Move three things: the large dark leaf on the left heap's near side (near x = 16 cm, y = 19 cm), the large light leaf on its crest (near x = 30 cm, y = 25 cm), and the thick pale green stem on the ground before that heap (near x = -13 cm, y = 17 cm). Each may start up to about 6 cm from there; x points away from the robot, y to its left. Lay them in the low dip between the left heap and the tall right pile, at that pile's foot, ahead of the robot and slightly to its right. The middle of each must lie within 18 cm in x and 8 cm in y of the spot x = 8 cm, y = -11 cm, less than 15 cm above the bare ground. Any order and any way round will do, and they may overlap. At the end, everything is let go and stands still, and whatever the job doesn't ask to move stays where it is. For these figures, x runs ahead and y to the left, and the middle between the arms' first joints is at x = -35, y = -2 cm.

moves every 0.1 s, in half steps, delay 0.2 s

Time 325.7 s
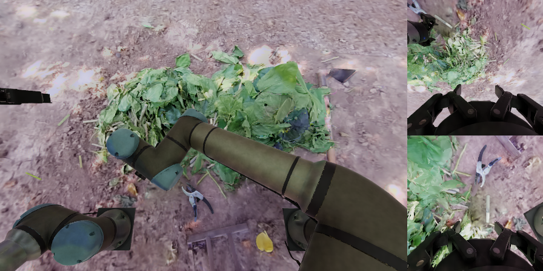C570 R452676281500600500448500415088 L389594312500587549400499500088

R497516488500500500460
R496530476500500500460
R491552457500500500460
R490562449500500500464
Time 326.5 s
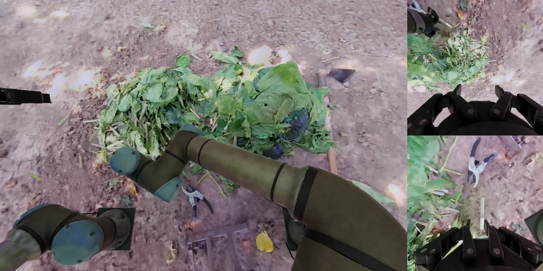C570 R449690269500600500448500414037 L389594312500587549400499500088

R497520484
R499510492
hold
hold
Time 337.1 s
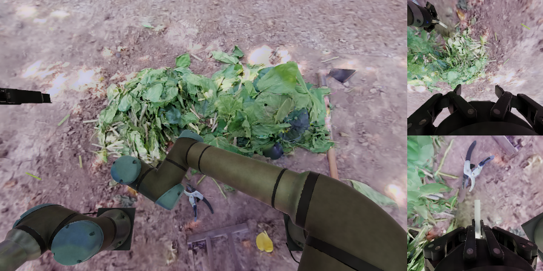C570 R456688268501600499451500413014 L389594312500587549400499500088

R633480542502478502490
R639480545500476500490
R643480551500476500490
R638480555500476500490
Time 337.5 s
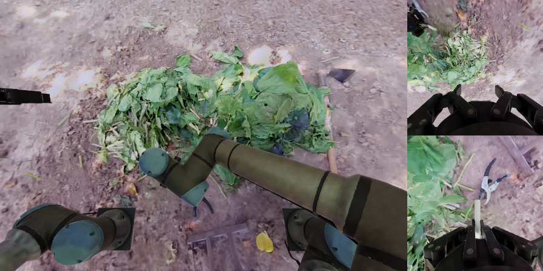C570 R476685274500600500461500408014 L389594312500587549400499500088

R631488570500476500490
R624494584500474500490
R611504603500472500490
R600508612500472502490
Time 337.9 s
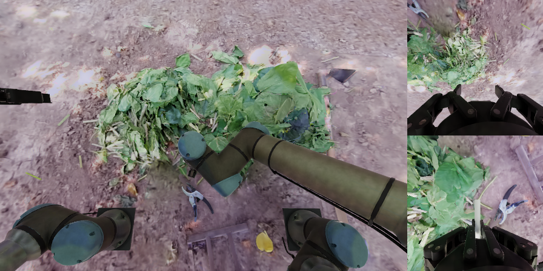C570 R500682286500600500476500403014 L389594312500587549400499500088

R589512617500474500490
R590514613500474500490
R571524592500478500490
R557532574500482500490
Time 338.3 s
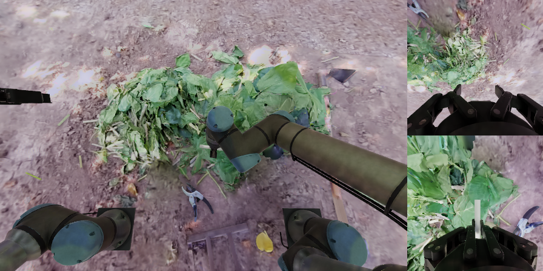C570 R517684306500600500492500400014 L389594312500587549400499500088

R527552538500492500490
R515562519
R502558500
R502544498
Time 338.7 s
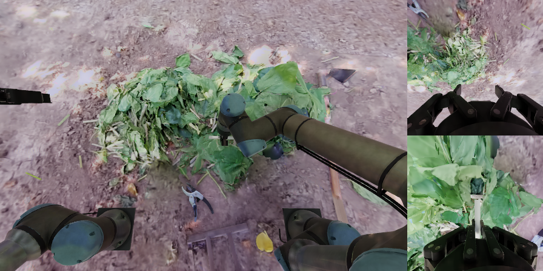C570 R524691316499600500500500400014 L389594312500587549400499500088

R500530498
R500528498
R500518498
R502510496
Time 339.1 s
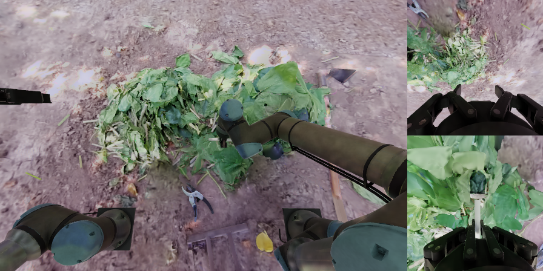C570 R524697316499600500500500400014 L389594312500587549400499500088

R500502498500500500523
R500502498500500500523
R500502498500500500523
R500502498500500500514
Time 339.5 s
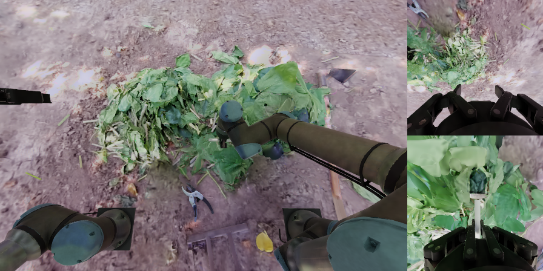C570 R524698316500600500500500400023 L389594312500587549400499500088

hold
hold
hold
hold
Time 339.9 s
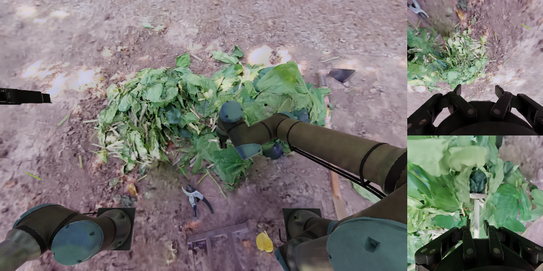C570 R524698316500600500500500400037 L389594312500587549400499500088

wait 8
R500474500 L504504504498494498500
R500446500 L508508507498488496500
R500410502 L513518515494476494500
R500394502 L517522519495470492500
R510388497 L522532526491460487500
R521390492 L528534528491456485500
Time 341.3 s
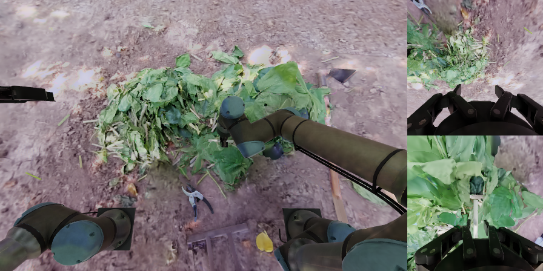C570 R524686316500600500500500400037 L391597314497588547401503488088

R554398478500500500540 L530538530489450485500
R579402468500500500540 L530536532489450485500
R610418452500500500540 L530536532491448485500
R620428445502500500539 L530538532491450485500
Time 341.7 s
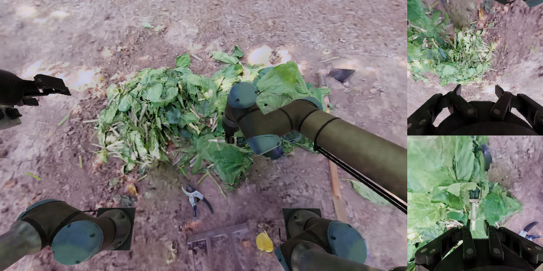C570 R532668312500600500500500400049 L395603319492591540409510459088

R629438442502500500527 L530538530491450485500
R629436442500500500516 L530536530489450485500
R629438442 L532536530489450483500
R629436440 L532538530489450483500
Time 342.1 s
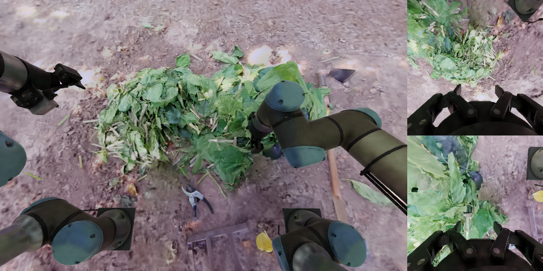C570 R554656302500600500500500400088 L400610325490594531428515432088

R629438440 L530538532489450483500
R629438440 L528536532489448485500
R612446448 L530536532489448485500
R598454455 L530538530489448485500
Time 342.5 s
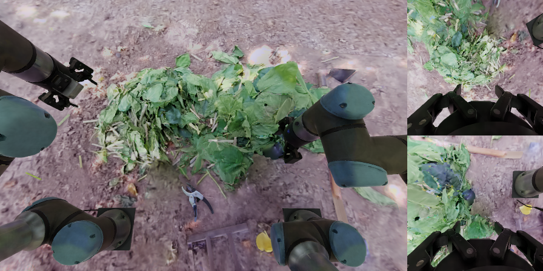C570 R578645291500600500500500400088 L406617331491597521454515412088

R567468469 L530538530491450485500
R550474478 L530536532491450485500
R521486490 L530536532491450485500
R510492495 L530536532489448483500
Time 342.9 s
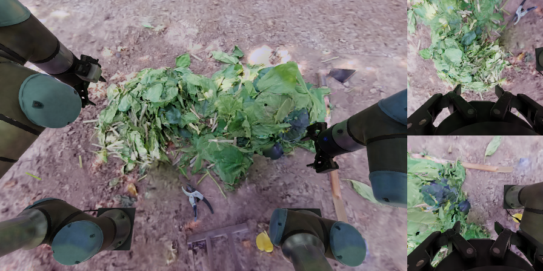C570 R592638284500600500500500400088 L412624337495599512490512401088

L530538532489448483500
L530538532489448483500
L530538532491450485500
L530536532491450485500
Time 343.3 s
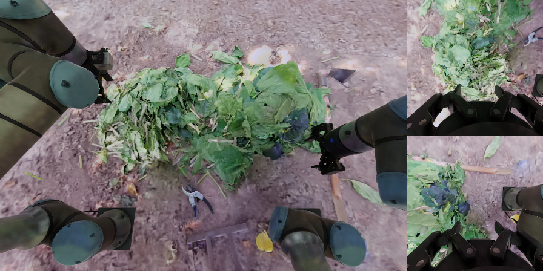C570 R593638284500600500500500400088 L417630341502600506519505402088

L531536534491450485500
L531536534489448485500
L528534530489452485500
L526532528491454485500
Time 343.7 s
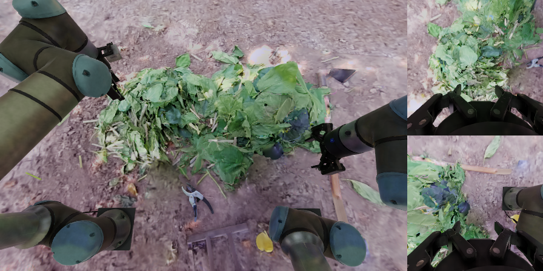C570 R593638284500600500500500400088 L423638348511599501552495415088

L520524524493466489500
L517520519495474492500
L509514511496484496500
L505510508498486496500
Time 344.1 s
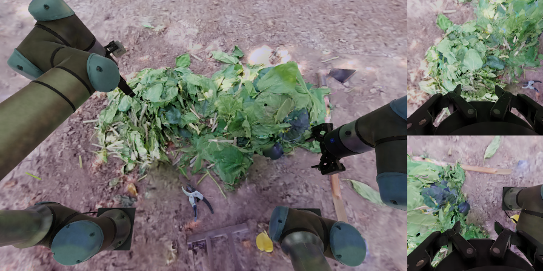C570 R593638284500600500500500400088 L427642351517599499567488426088

L502506502498494498500
L502504502
hold
hold
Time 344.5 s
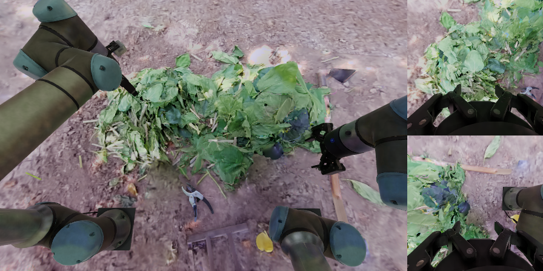C570 R593638284500600500500500400088 L427643352519598499570486430088

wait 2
L513510515
L526522528
L550540552
L561550563
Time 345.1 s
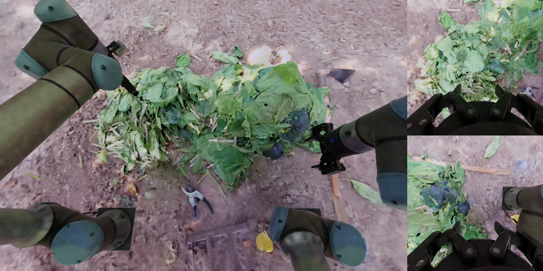C570 R593638284500600500500500400088 L430645356519598499570486430088

L567554569
L561552567
L548540552
L537532539
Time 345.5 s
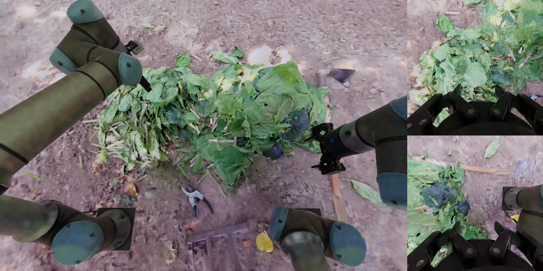C570 R593638284500600500500500400088 L441654367519598499570486430088

L519516517
L509508509
hold
hold
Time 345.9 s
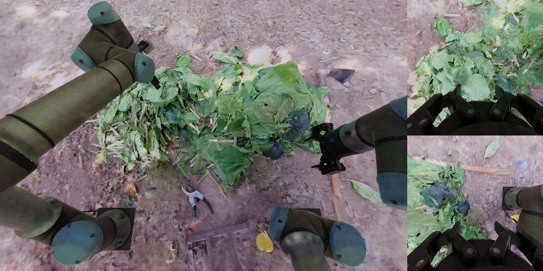C570 R593638284500600500500500400088 L444657371519598499570486430088

L504518500504500504500
L508538503508502507500
L508552501508502507500
L506550500506504504500
L506540498
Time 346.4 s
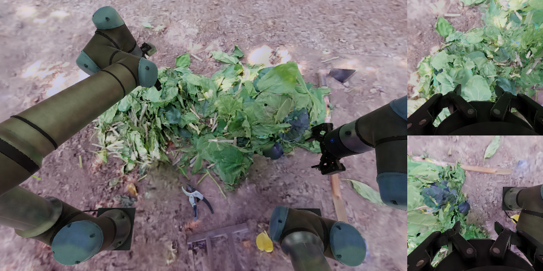C570 R593638284500600500500500400088 L445662372516599503570491429088

L506534498
L504524498
L502520498
L502516498
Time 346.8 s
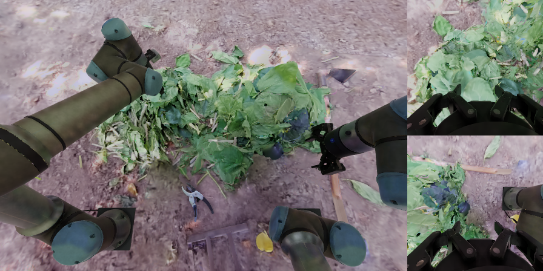C570 R593638284500600500500500400088 L446669372515599504569492428088

L502516498
L502510498
L500506498
hold
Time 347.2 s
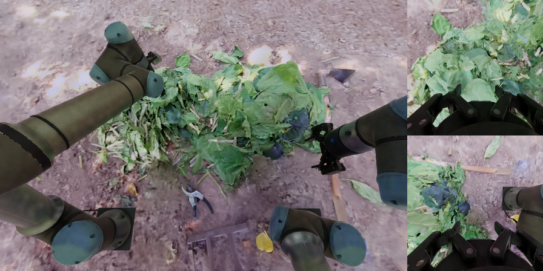C570 R593638284500600500500500400088 L447671372515599504569492428088

hold
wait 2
L500500500500500500460
L500500500500500500460
L500500500500500500460
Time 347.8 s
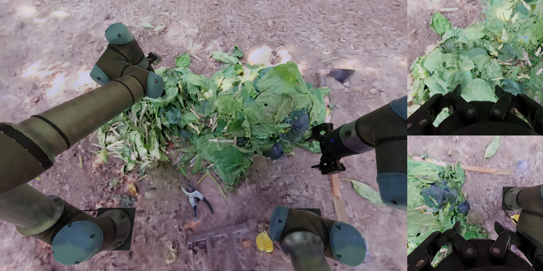C570 R593638284500600500500500400088 L446671372515599504569493428082

L500500496498500500460
L500498494498500500460
L499494490498500500460
L499494492500498500460
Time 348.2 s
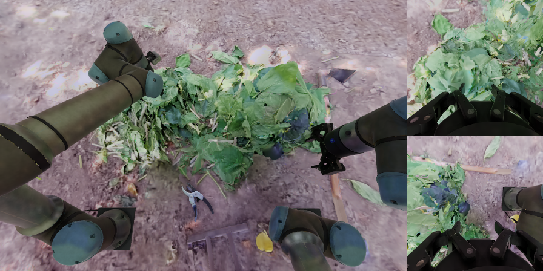C570 R593638284500600500500500400088 L446669371515599504569492428067

L498496494500498500460
L500498498500500500460
L500500500500500500460
L500496496500500500460
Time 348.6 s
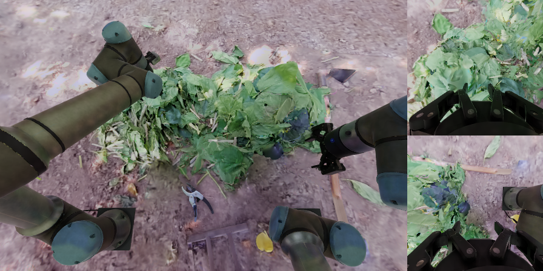C570 R593638284500600500500500400088 L446668370515599504570492429055

L498494496500500500460
L497490492500500500460
L500500500500500500461
L500500500500500500471
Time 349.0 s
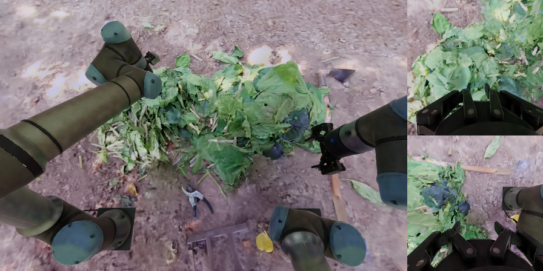C570 R593638284500600500500500400088 L446667368515599503570491429029

L500496498500500500488
L500496502
L500492494
L500494498
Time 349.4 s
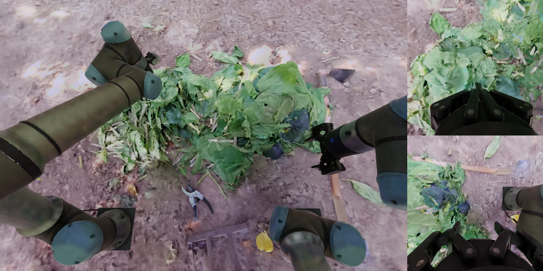C570 R593638284500600500500500400088 L447667367516599503570491429001

L498494498
hold
hold
hold
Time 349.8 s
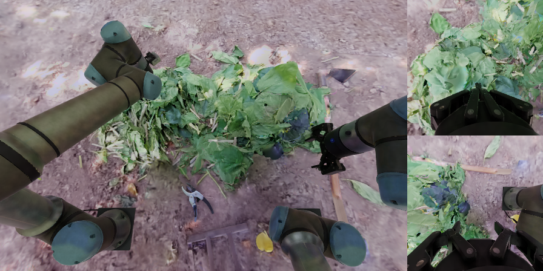C570 R593638284500600500500500400088 L447667367515599503570491429001

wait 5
L498478498
L494456494
L486440479500500502540
L479444464500500502540
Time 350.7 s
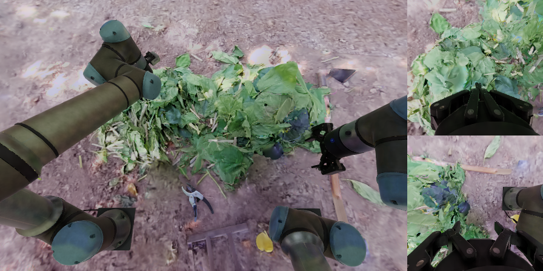C570 R593638284500600500500500400088 L446662366515599503570491429001

L461464431500498506540
L451482406497498508540
L443494383497498510540
L443492381497498510540
